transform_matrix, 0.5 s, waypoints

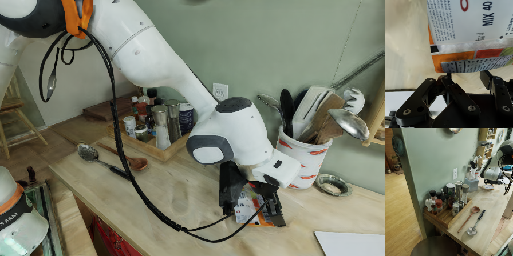R 553 -449 22, 27 -32 -91, 75 66 -1, 55. Camera 178 -556 478, 55 67 -50, 77 -64 -2
matrix: -0.606 0.748 0.271 0.553 0.675 0.664 -0.322 -0.449 -0.421 -0.012 -0.907 0.022; gripper: 0.055

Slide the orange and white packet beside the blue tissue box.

matrix: -0.261 0.962 0.081 0.501 0.908 0.274 -0.317 -0.407 -0.327 -0.009 -0.945 0.022
